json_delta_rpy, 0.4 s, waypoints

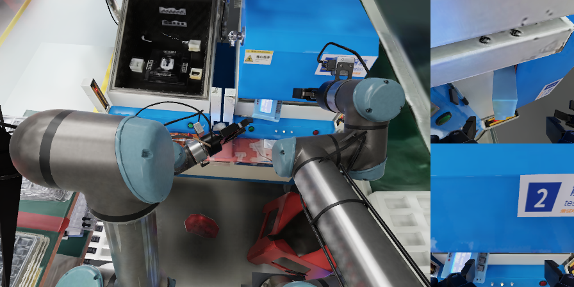R 547 -305 311, 66 3 -75, 2 -100 -3, 88. L 532 -130 148, 52 -84 16, -31 -1 95, 88. Camera 41 -38 882, 49 1 -87, 7 -100 2

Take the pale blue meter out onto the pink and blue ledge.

{"right": {"position": {"x": 40.7, "y": -36.0, "z": -87.6}, "rotation": {"roll": -0.7, "pitch": -9.9, "yaw": -0.5}}, "left": {"position": {"x": 0.0, "y": 0.0, "z": 0.1}, "rotation": {"roll": 0.0, "pitch": -0.1, "yaw": 0.0}}}
